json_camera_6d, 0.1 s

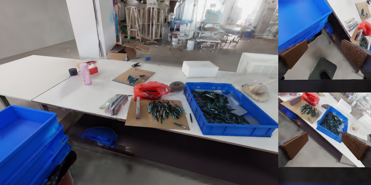R 502 100 427, -1 14 99, 88 -48 8, 75. L -491 164 422, 0 39 92, 79 -56 24, 75. Base. Head 0 32. Camera 699, 0 -85 -53
{"right": {"position": [0.502, 0.100, 0.427], "rotation": [-0.482, -0.868, 0.118, 0.876, -0.476, 0.077], "gripper": 0.075}, "left": {"position": [-0.491, 0.164, 0.422], "rotation": [-0.607, -0.732, 0.309, 0.795, -0.558, 0.240], "gripper": 0.075}, "base": [0.000, 0.000, 0.000], "head": [0.000, 0.556]}

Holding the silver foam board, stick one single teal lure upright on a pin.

{"right": {"position": [0.502, 0.100, 0.427], "rotation": [-0.482, -0.868, 0.117, 0.876, -0.476, 0.076], "gripper": 0.075}, "left": {"position": [-0.491, 0.163, 0.422], "rotation": [-0.608, -0.732, 0.308, 0.794, -0.559, 0.240], "gripper": 0.075}, "base": [0.010, -0.003, 0.011], "head": [0.000, 0.556]}
